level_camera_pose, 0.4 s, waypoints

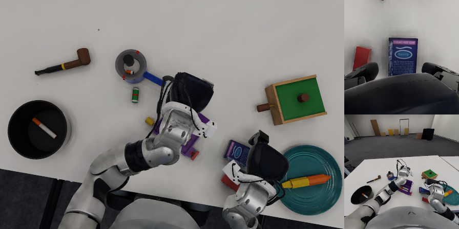R 184 700 -33, -20 98 8, 37 0 93, 64, tips -22 43 120, -25 122 120, -53 46 56. L 47 657 86, -1 99 -13, 59 11 80, 49, tips 11 54 125, 16 119 124, 51 52 62. Camera 751, 0 99 10, 100 0 0
R546675242480598508537500593064t500500500i500500500m500500500 L512664271499599487559511580049t500500500i500500500m500500500

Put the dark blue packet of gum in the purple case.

R546677242481598507539501592071 L512664271499599486559512580056t500501500i500499500
